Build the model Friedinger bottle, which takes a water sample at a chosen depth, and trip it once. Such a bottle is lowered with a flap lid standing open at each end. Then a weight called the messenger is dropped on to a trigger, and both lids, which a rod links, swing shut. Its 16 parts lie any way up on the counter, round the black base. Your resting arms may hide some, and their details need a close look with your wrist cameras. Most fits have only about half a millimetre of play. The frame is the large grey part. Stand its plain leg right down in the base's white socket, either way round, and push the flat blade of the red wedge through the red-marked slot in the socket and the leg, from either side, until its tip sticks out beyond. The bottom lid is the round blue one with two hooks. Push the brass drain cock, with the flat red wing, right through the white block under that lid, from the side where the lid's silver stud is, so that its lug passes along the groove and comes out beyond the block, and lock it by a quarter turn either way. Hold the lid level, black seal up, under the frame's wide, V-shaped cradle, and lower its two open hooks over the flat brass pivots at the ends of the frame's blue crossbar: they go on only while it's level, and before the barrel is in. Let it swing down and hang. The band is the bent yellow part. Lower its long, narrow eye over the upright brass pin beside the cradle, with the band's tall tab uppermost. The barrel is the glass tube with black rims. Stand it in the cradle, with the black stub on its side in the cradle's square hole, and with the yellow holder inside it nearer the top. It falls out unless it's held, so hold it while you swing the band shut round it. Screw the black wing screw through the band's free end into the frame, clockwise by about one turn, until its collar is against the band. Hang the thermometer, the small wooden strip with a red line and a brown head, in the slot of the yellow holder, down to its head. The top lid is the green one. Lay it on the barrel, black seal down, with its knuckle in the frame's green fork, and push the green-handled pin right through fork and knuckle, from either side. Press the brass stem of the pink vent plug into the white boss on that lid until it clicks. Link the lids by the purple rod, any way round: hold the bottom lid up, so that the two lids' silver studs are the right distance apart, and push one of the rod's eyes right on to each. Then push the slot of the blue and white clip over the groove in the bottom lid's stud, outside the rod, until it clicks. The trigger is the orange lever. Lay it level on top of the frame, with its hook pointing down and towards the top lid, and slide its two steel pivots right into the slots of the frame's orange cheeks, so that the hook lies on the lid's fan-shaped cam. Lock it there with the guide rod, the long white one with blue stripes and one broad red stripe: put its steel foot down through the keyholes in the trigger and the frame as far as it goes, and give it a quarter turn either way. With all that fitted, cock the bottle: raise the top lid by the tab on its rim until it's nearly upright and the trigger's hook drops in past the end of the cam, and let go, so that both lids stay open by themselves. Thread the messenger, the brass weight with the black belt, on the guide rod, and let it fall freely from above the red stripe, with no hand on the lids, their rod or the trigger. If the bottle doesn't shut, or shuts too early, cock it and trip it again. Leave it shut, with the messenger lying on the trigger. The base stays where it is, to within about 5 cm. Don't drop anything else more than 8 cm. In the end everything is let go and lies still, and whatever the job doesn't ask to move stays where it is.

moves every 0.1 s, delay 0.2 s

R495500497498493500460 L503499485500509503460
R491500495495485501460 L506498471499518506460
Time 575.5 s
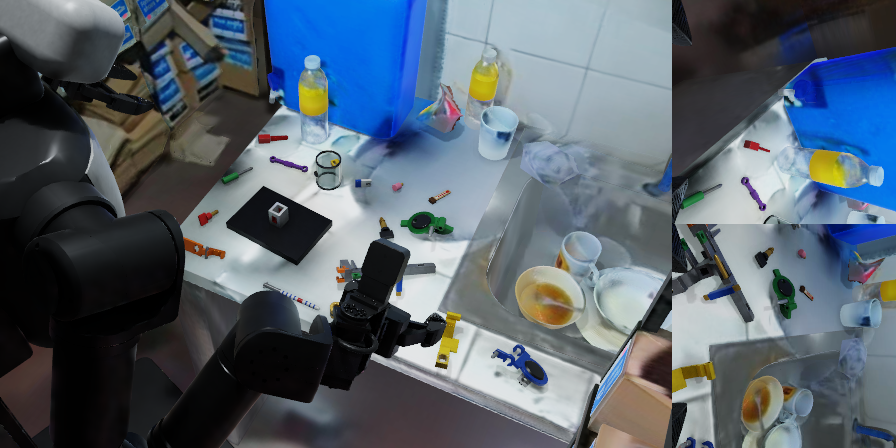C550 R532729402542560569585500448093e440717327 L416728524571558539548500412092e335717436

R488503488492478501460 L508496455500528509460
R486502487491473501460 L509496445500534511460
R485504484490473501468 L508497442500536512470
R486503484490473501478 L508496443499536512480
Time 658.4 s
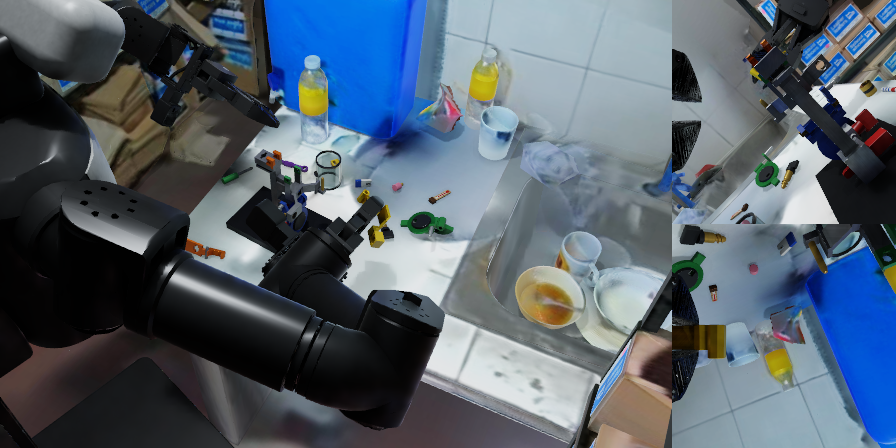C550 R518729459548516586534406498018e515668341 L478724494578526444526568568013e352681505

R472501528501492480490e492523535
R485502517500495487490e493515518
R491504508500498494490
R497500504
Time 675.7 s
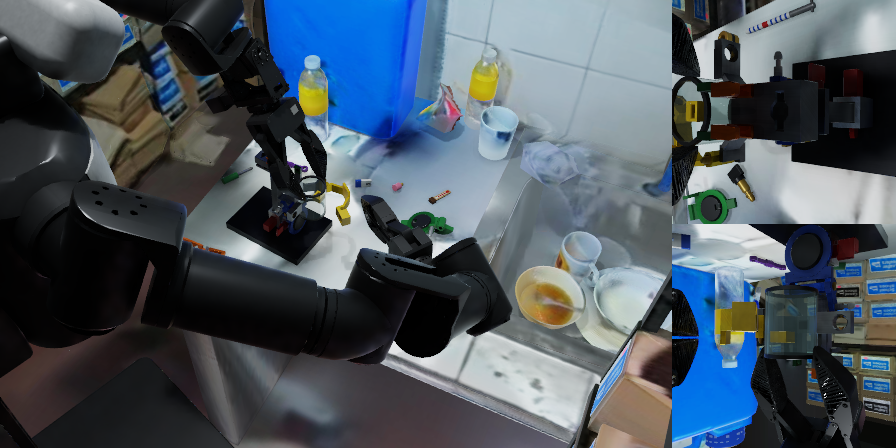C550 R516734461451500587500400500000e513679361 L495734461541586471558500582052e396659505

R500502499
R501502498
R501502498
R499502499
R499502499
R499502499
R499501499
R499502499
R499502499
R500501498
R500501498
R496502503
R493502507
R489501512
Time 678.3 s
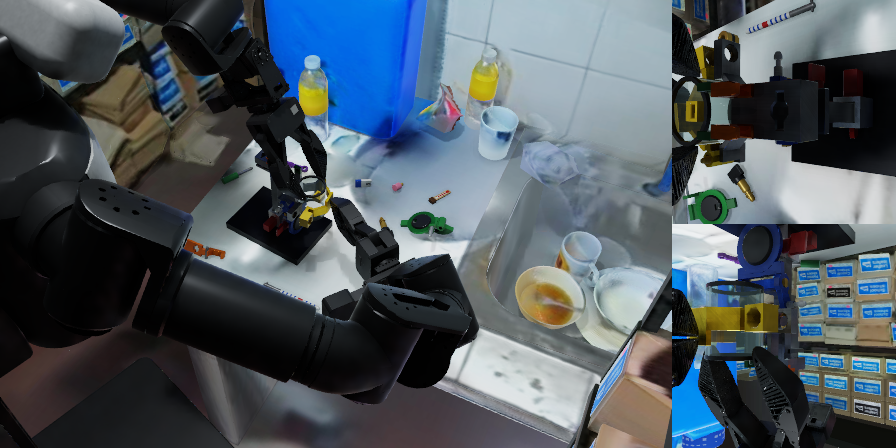C550 R501734460451500587500400500000e513678348 L495734461541586471558500582052e396659505

R496502498
R497502498
R497502498
R497502498
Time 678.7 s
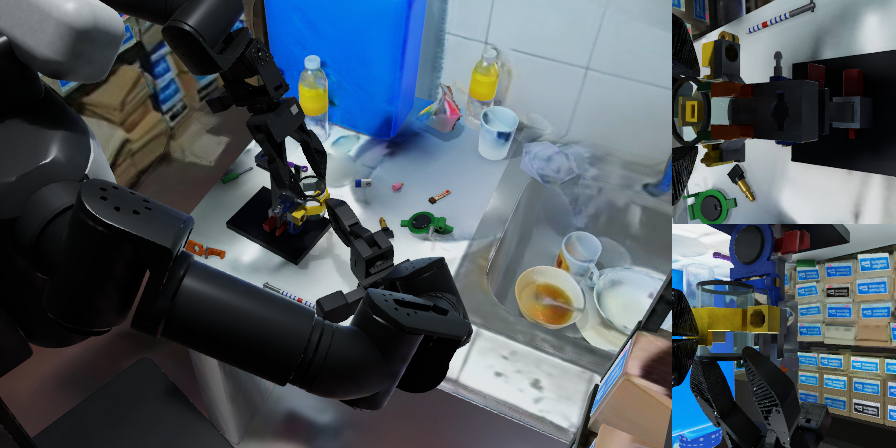C550 R501734459452500587499400500000e513678346 L495734461541586471558500582052e396659505

R497502498
R497502498
R497501499
R498501499
R498501500
R498501500
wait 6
R501500498
R503500497
R509500488
R516500480
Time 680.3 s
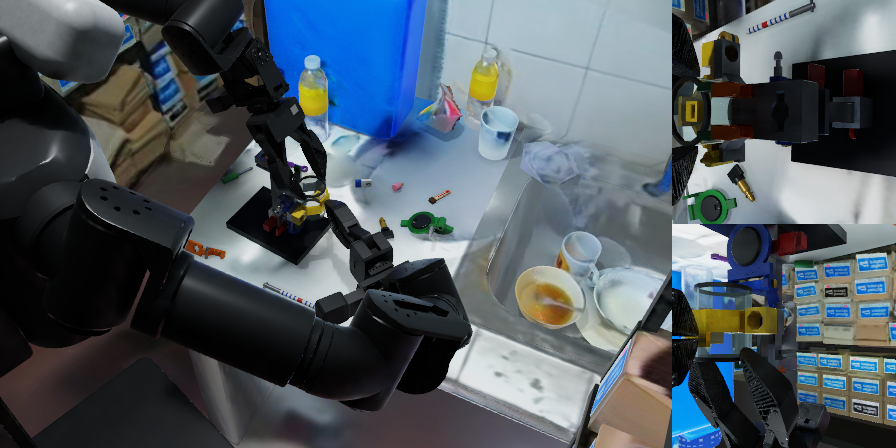C550 R500735458451500587500400500000e513678346 L495734461541586471558500582052e396659505

R524504481495505505500
R526507487490508511500
R526515497484513519540
R528522503478517525540
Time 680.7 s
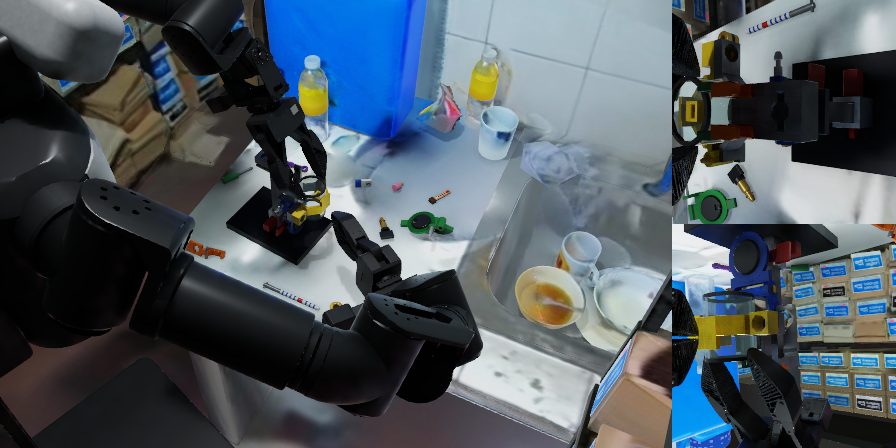C550 R505736452454501589510401507000e512678344 L495734461541586471558500582052e396659505

R525524504477518528535
R524523504478518528517
R523525502477517528506
R523524502477517528500e497497482
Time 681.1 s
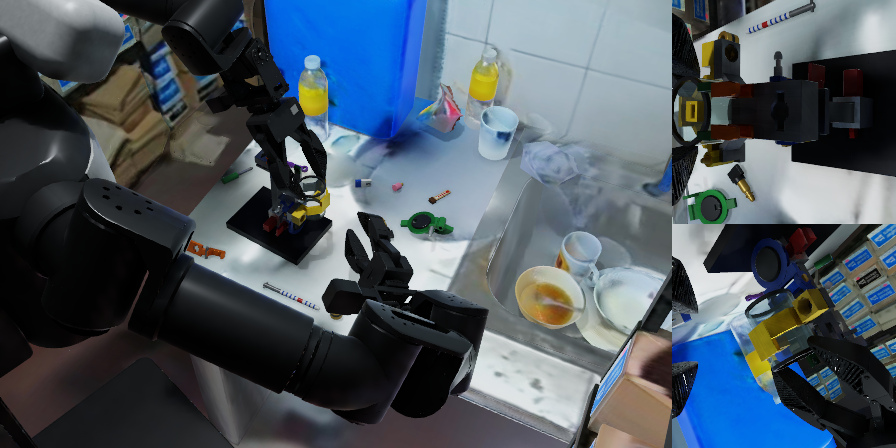C550 R514744454472514595548416527038e512679342 L495734461541586471558500582052e396659505

R523521503478517528500e498494484
R522517505479517528500
R521517506478517528500
R523514507478517528500
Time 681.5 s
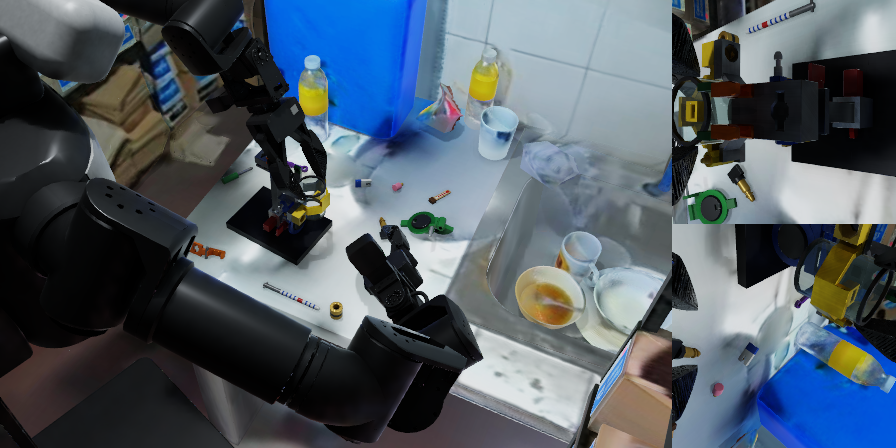C550 R522756456484537591584457532041e511677337 L495734461541586471558500582052e396659505

R519508506485512520500
R515501508491508512500e502500508
R511502503495505505500
R507496502
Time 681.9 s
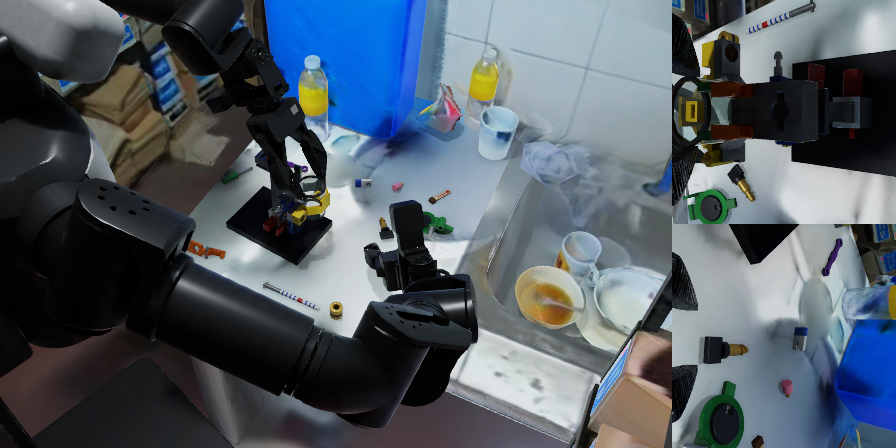C550 R528763458485556581598498520041e513674340 L495734461541586471558500582052e396659505

R505500498
R505500497
R506500497
R506499498
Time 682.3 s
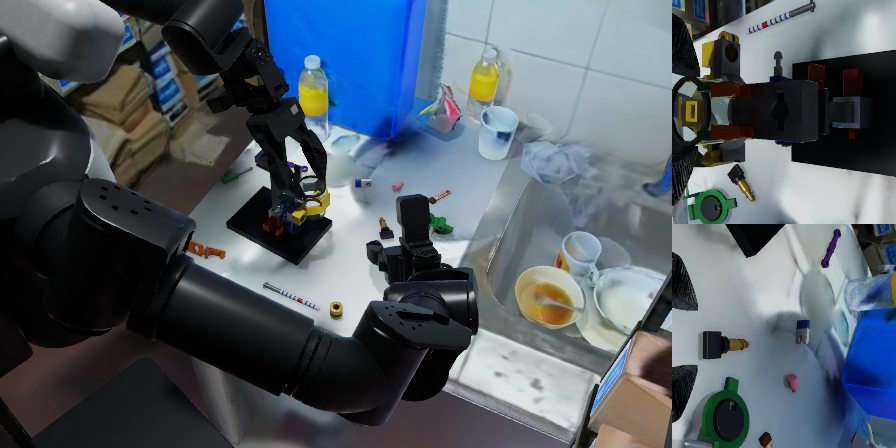C550 R529763459485557581598501518041e513675340 L495734461541586471558500582052e396659505

R507499498
R507499498
R507499498
R506499498
R506499498
R505499498
R505499498
R505499499
R505499499
R505499499
R504499499
R504499499
R503499499
R503499499
R503507511
R503515524
R499516525
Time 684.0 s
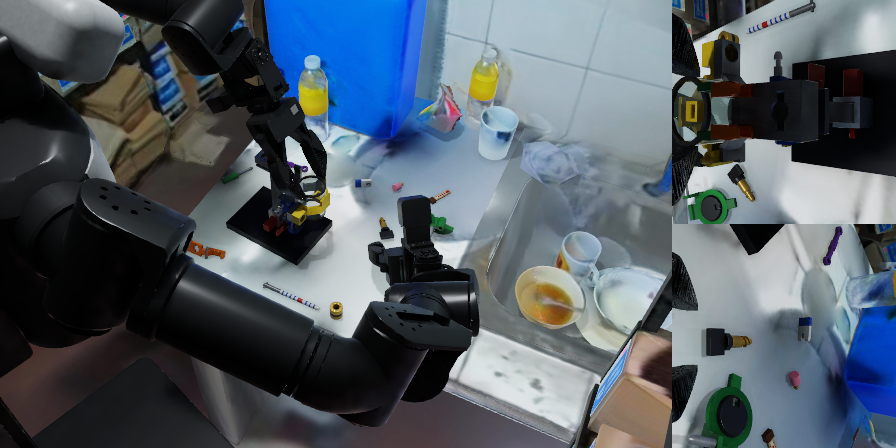C550 R530764459486558580599501517041e513676341 L495734461541586471558500582052e396659505

R499513517
R500509509
R500505506
R501502502499500500460
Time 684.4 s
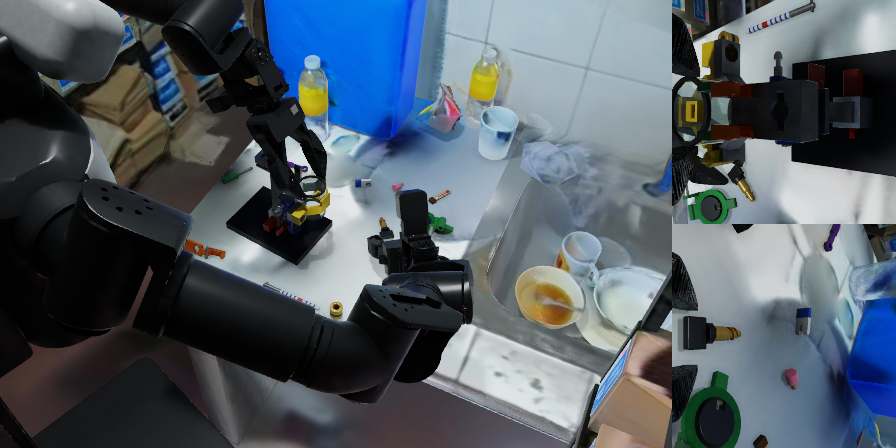C550 R530769467486557581599501517041e512680350 L495734461541586471558500582052e396659505

R501501501499500500460
R500501499500500500468
R500501499500500500474
R501502498499500500474
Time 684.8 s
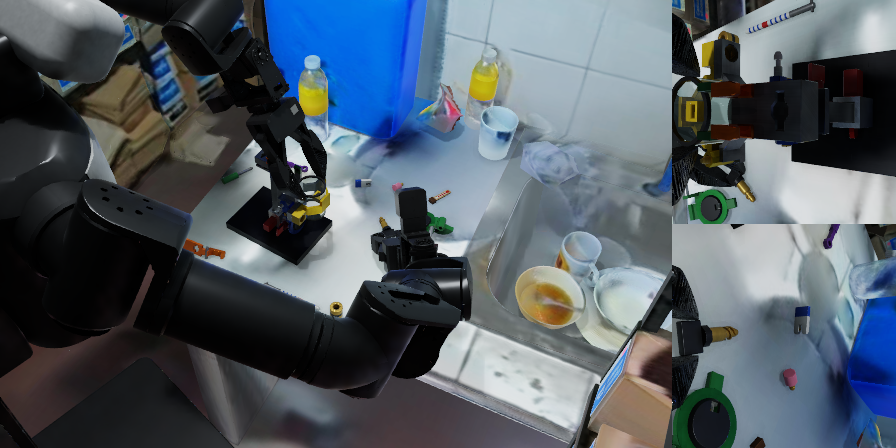C550 R530769469486557581599500517027e512681351 L495734461541586471558500582052e396659505

R502501498499500500474
R502501499
R501501499
R501501499
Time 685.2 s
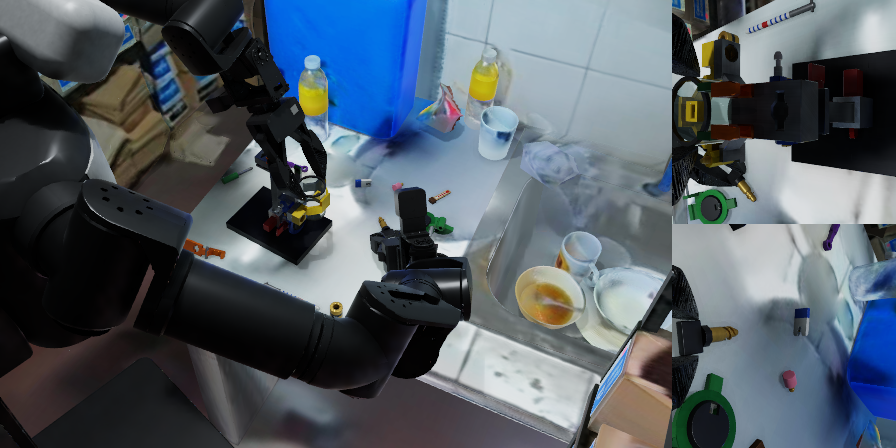C550 R530769469485558580598501517027e512680351 L495734461541586471558500582052e396659505

R501501499
R502501499
R502501499
R501501499
R501501499
R501501499
R501493498
R501485498
R503472500
R502465501
R496467488503496499490
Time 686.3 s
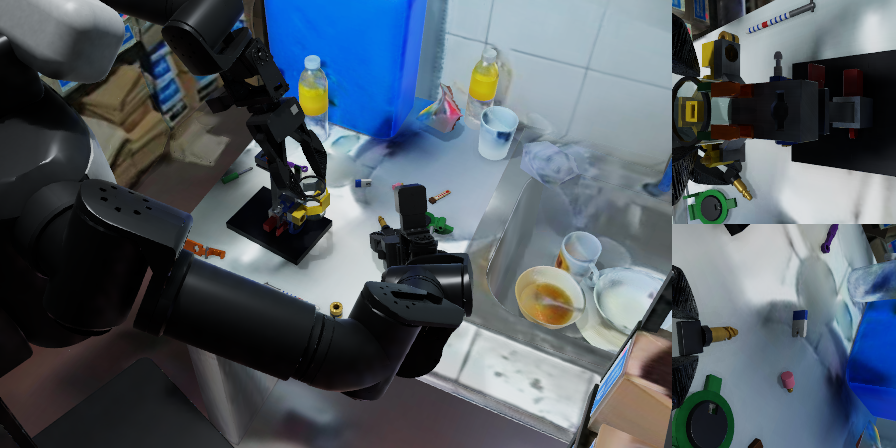C550 R529766468485559579598501517027e513678349 L495734461541586471558500582052e396659505

R488474473503491499490
R483484459502488500490
R479484457503486500490e494492466
R475484458503482500490e493494471
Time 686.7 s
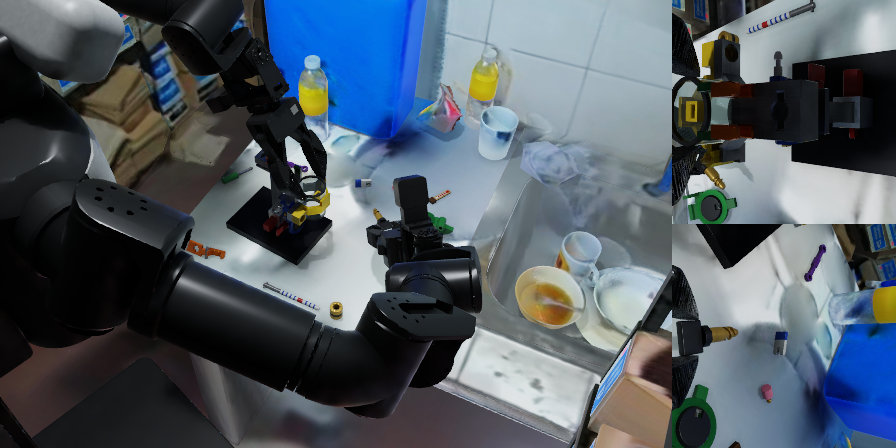C550 R524754458476556579596500529027e514671338 L495734461541586471558500582052e396659505

R471482462503480500490
R468477474504477500490
R465475483505473500490
R475478499505479500490
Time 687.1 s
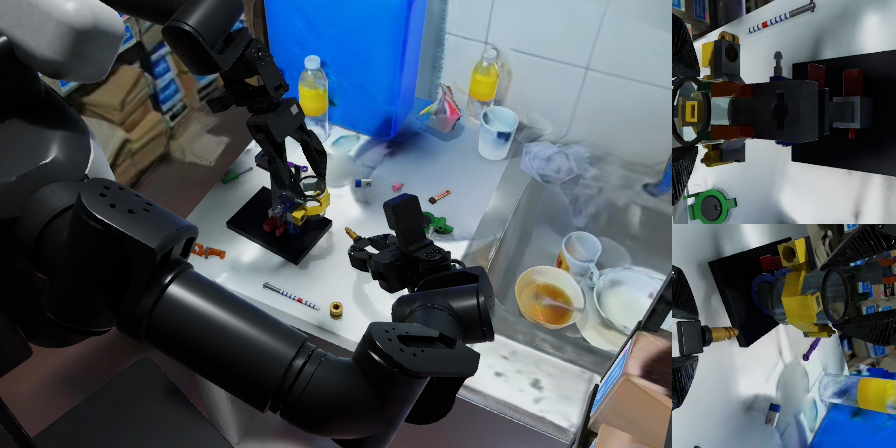C550 R513748444456553572585499553027e512669330 L495734461541586471558500582052e396659505

R484483510503486500490
R490489510502491499490
R495492508502494499490
R499496503501497500490
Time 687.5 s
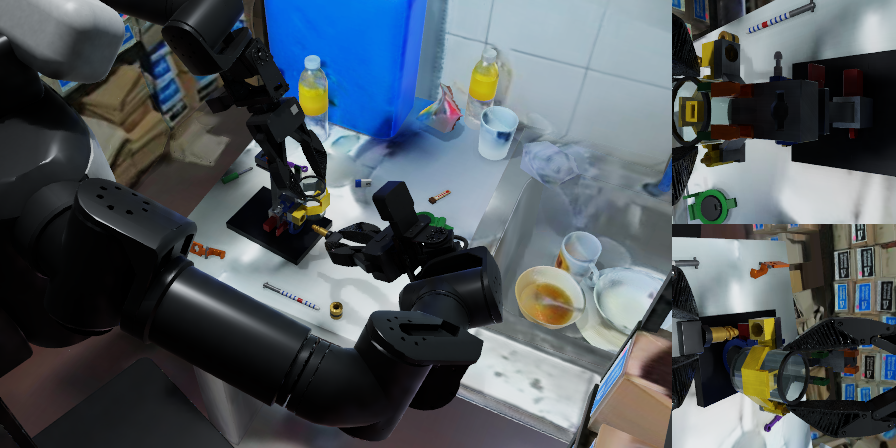C550 R502740444436550559566496575027e513669334 L495734461541586471558500582052e396659505

R500497502
R501498501
R501498501
R501498501
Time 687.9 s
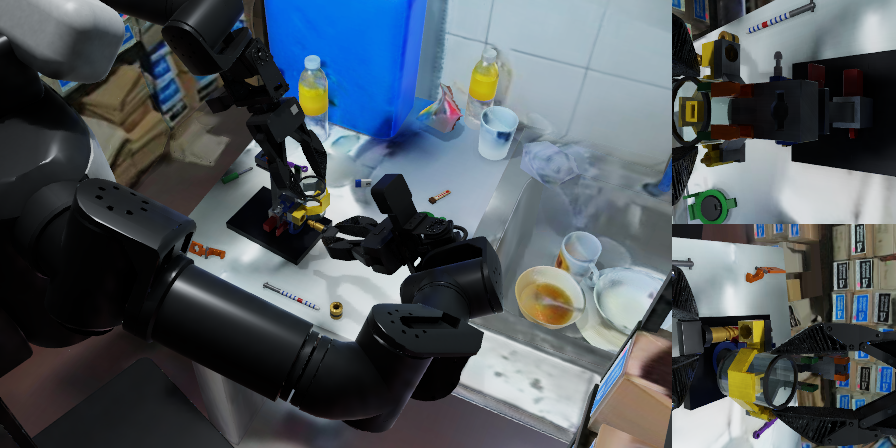C550 R501740444435549558564495576027e514670336 L495734461541586471558500582052e396659505

R501498501
R501498501
R500498501
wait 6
R497500502
R493501504
R493501504
R494501503
R495501502
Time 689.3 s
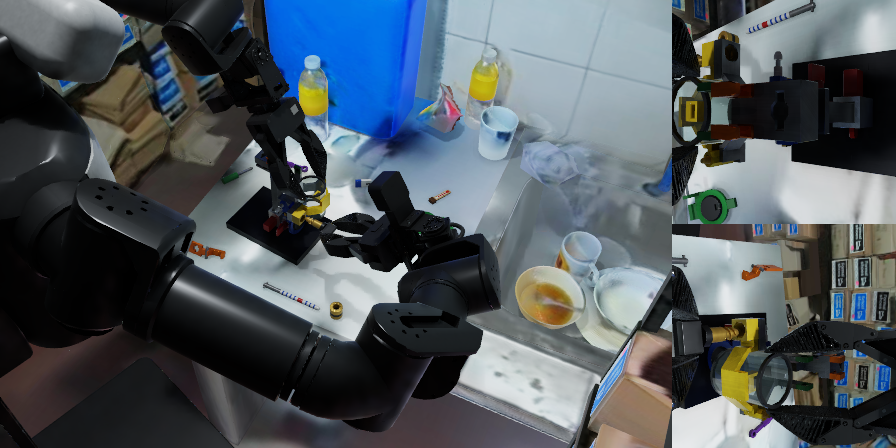C550 R499739446435549558564495576027e514670336 L495734461541586471558500582052e396659505

R494501502
R494502503
R494501503
R495501502
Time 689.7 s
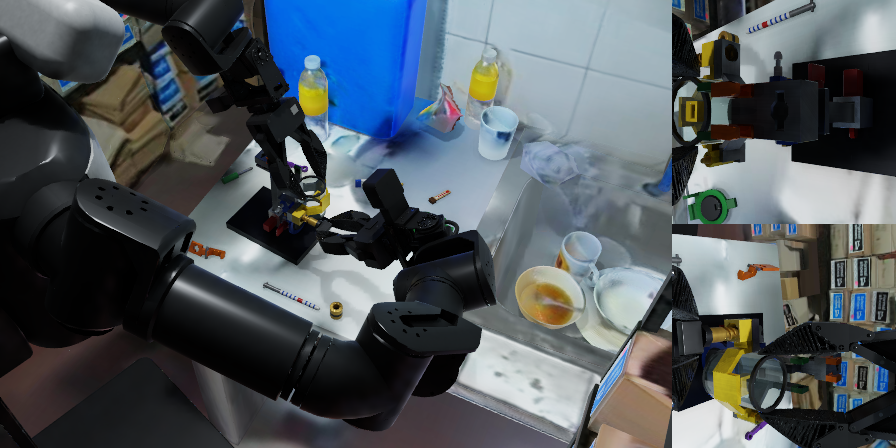C550 R498739447435549558565495576027e514670337 L495734461541586471558500582052e396659505

R495501502
R495500502
R495500501
R495500501
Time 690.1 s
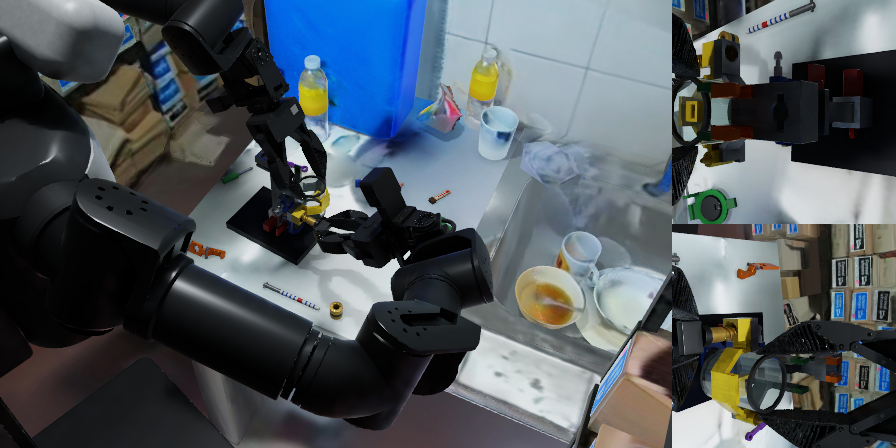C550 R498740447435550558565495576027e514670337 L495734461541586471558500582052e396659505

R495500501
R495500501
R495500501
R495500501
R495500501
R495500501
R495500501
R495500501
R495500501
R495500501
R494500502
R493499503500498501490
R491499504
R489499506
R488498506
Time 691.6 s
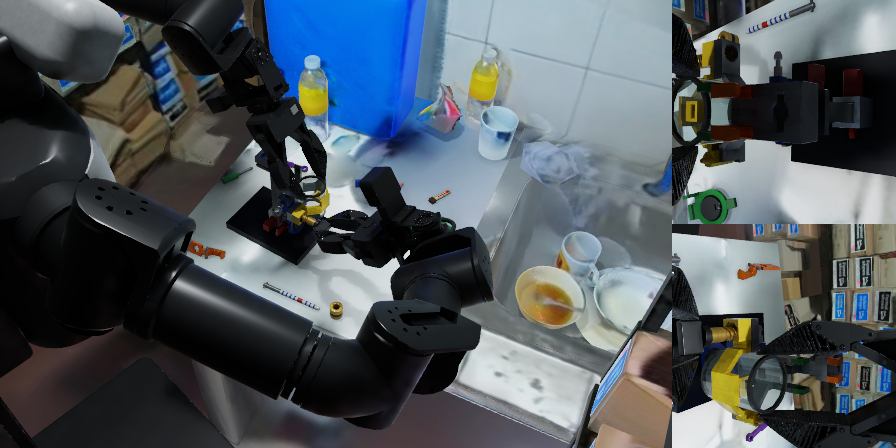C550 R497740447435550557564496576027e514670337 L495734461541586471558500582052e396659505

R488497506
R489496506
R490495506502498501490
R489495507502498501490
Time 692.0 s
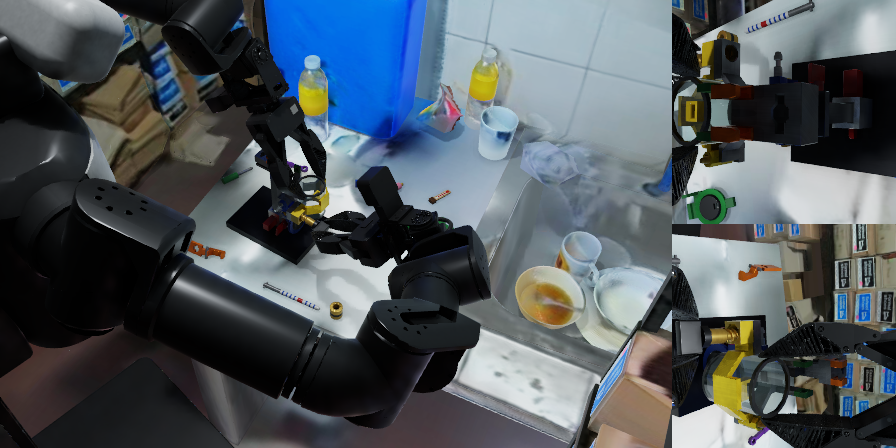C550 R497741448435551557565497576026e514670337 L495734462541587471558500582052e396659506

R488495507502498501490
R488495507502498502490
R488494507502498502490 L501500498
R489494507502498501490 L501500498
R489494506502498501490 L501500497
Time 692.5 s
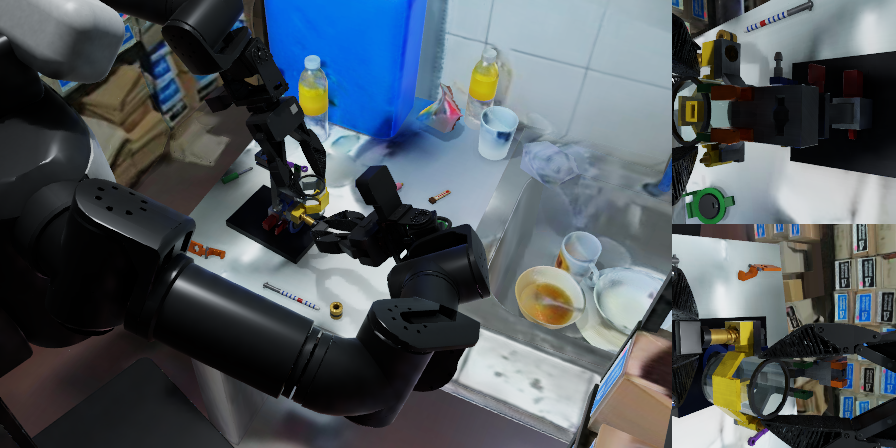C550 R496741448435551557564497576026e514670338 L495734462541587471558500582052e396659506

R489494506502498501490 L501500497
R489494506502498502490 L501500497
R489494506502498502490 L501500497
R490494506503498501490 L501500497
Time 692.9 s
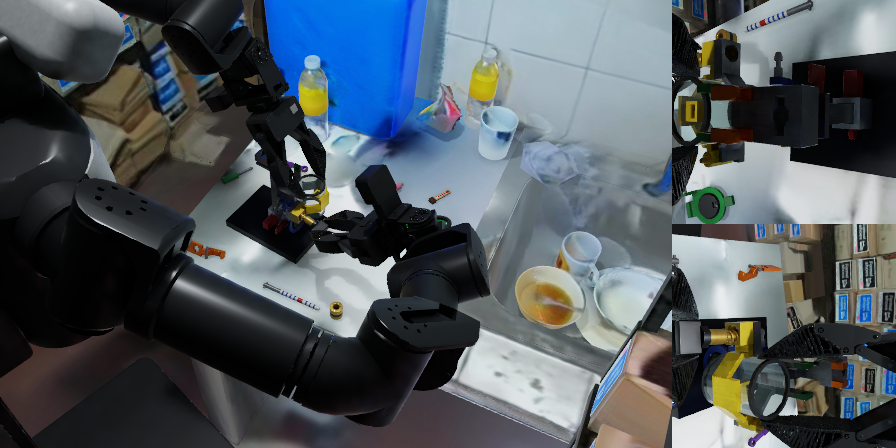C550 R496741448435551556564497577026e514670338 L495734462541587471558500582052e396659506

R496496503 L500500498
R497497502 L501500498
R497497502 L501500498
R497497502 L500500498
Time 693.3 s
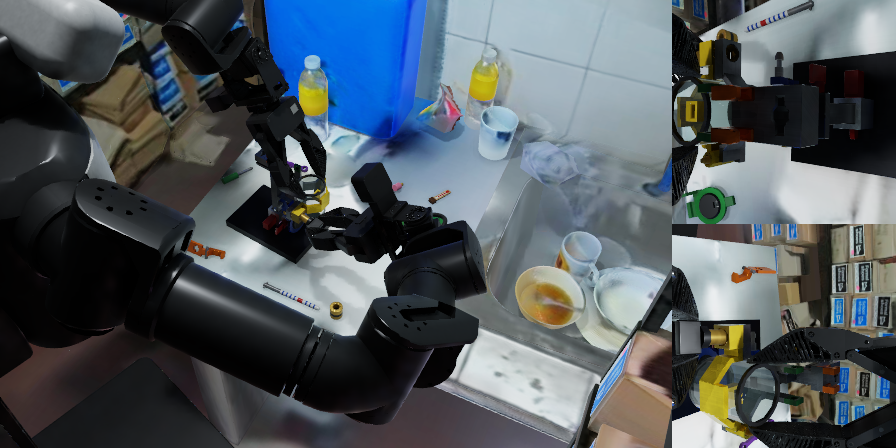C550 R494740449434550556563496577026e514670339 L495734462541587471558500582052e396659506

R497496502 L500500498
R497496502 L501500498
R498497502 L501500498
R498497502 L500500498
R498497502 L500500498
R498497502 L501500498
R498497502 L501500498
R498497502 L500500498
R498498502 L500500498
R499498501 L501500498
R499498501 L501500498
R499498501 L500500498
R499498501 L500500498
R499498501 L501500498
R499498501 L501500498
L500500498
L500500498
L501500498
L501500498
L500500498
L500500498
R500500501 L501500498
R499500502501499501490 L501500498
R498500503502499501490 L500500498
R497500503503499501490 L500500498
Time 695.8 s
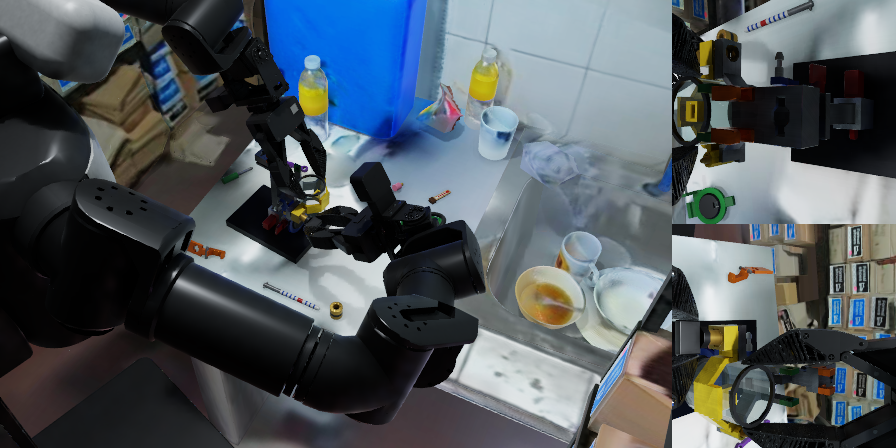C550 R493739450433549556563496578026e514671339 L495734462541587471558500582052e396659506

R496500504503499500490 L501500498
R496500504503498500490 L501500498
R496499504503498501490 L501500498
R497499503 L500500498
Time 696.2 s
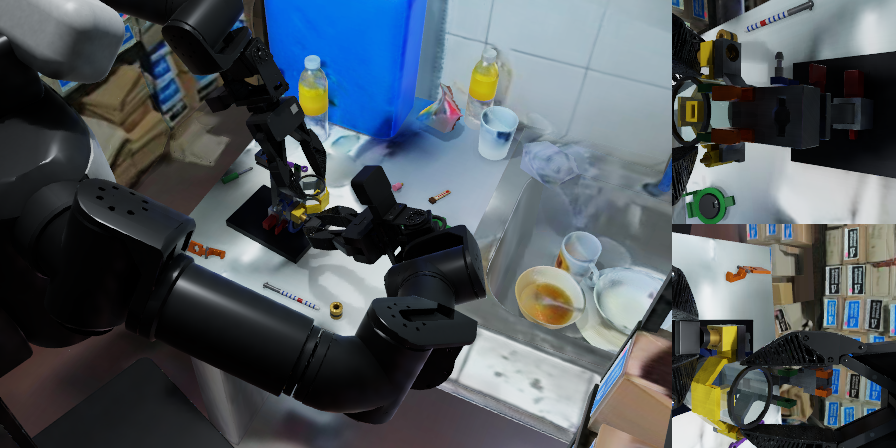C550 R493740450432547557562494578026e514672339 L495734462541587471558500582052e396659506

R497499503 L500500498
R497499503 L501500498
R497499503 L501500498
R497499503 L501500498
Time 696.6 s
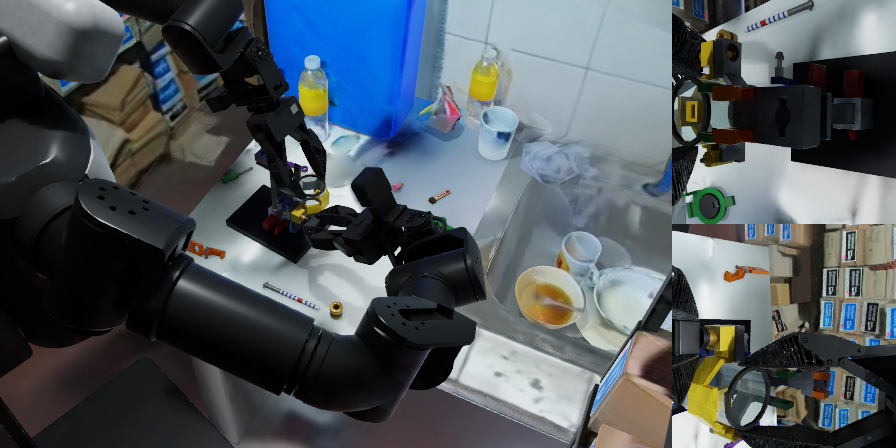C550 R492740450432546557561493579026e514672340 L495734462541587471558500582052e396659506

R497499503 L500500498
R497499503 L500500498
R497499503 L501500498
R497499503 L501500498
R497499503 L500500497
R497499503 L500500497
R497499503 L501500498
R497499503 L501500498
R497499503 L500500497
R496498503499498498490 L500500497
R495498504498497497490 L501500498
R495498504499498498490 L501500498
R496499503 L500500497
R496499503 L500500497
R497499502 L501500497
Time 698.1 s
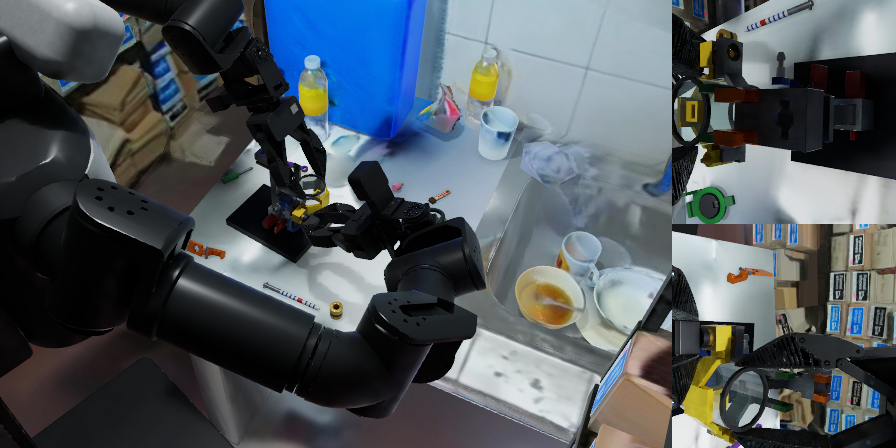C550 R492740451432549555559493580026e514672341 L495734462541587471558500582052e396659506

R497499502 L501500498
R497499502 L501500498
R497499502 L501500497
R497499502 L501500498
R497499502 L501500498
R497499502 L501500498
R497499502 L501500498
R497499502 L501500498
R497499502 L501500498
R498499502 L500500498
R499499501502500501490
R499500500503500503490 L500499499499502499490
R500500500503501504490 L499499500
R501501500502501503490 L499500500499502499490
R502501499 L499500501
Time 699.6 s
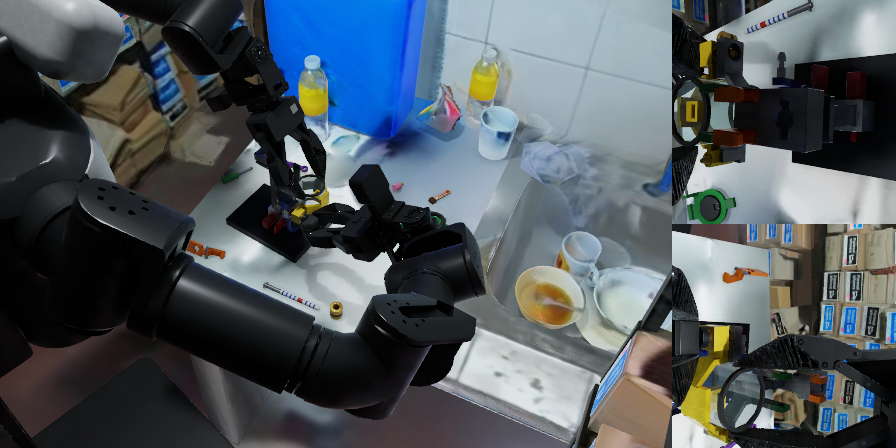C550 R491739451430544557560492580026e514673341 L495734462541586470559501581052e396659506

R502501499 L498500501
R502501500 L498500501500501500490
R502502500
R502502499
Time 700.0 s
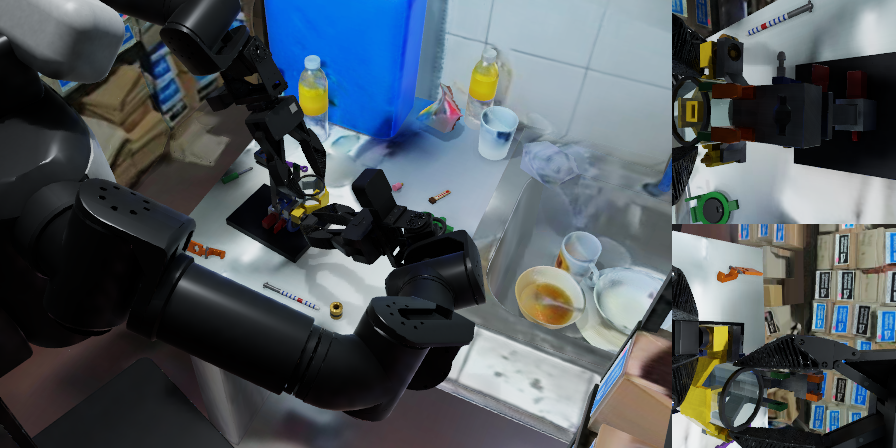C550 R491739451430543557560492580026e514674341 L494734462541585468560501580052e395659506

R502502499
R502502499
R502502499
R502502499
R502502499
R502502499
R502502499
R502502499
R501501499
R501501500
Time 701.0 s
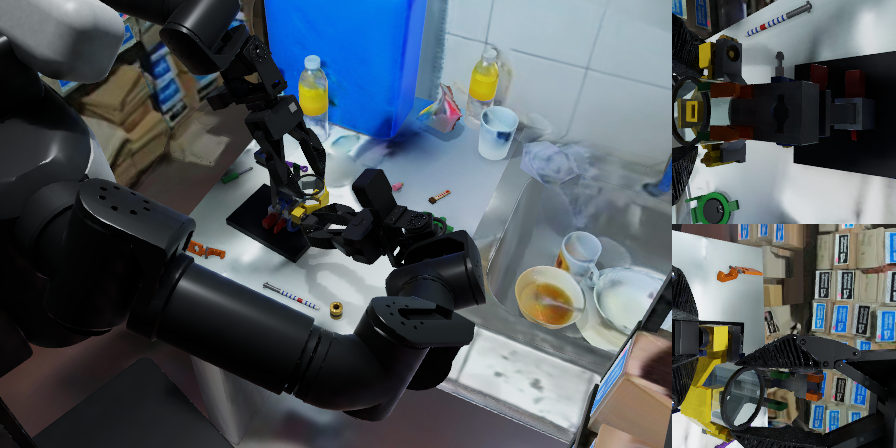C550 R492739451430543557560492580026e514674341 L494734462541586468560501580052e394658506

hold
R500500500494501504490
R499499501488501508490
R499498501482501512490
R500498501478500516490
R500499502477500517490
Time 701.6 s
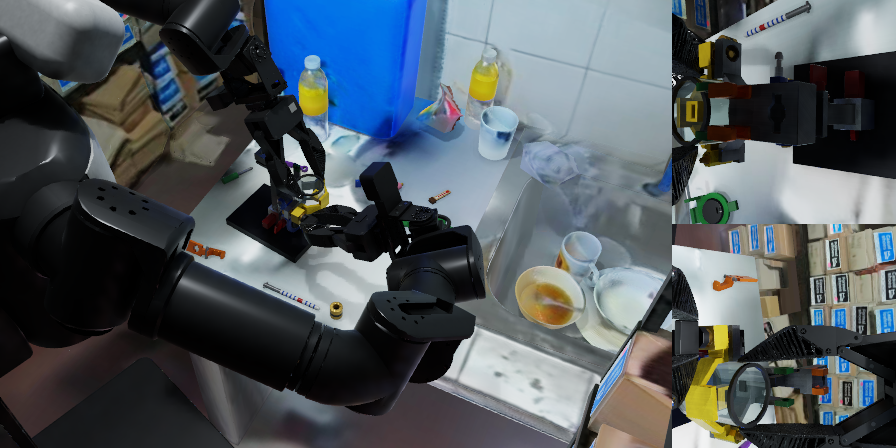C550 R491739451427543553561508579026e514673344 L494734462541586468560501580052e394658506

R501499502477500516490
R501499502476499516490
R501499502476499516490e495507539
R501500502477500516490e491509541
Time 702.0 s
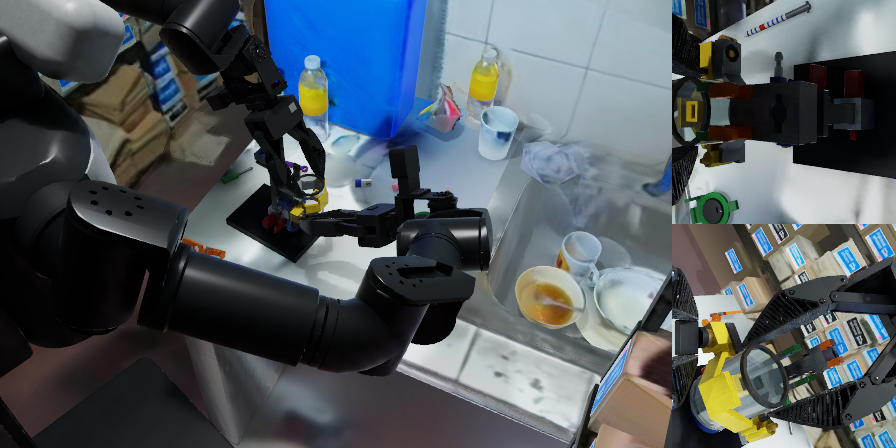C550 R491739450415537536552554566026e515674358 L494734462541586468560501580052e394658506

R500500502477501517490
R500500502482500512490
R501500502488500507490
R502501501494500503490
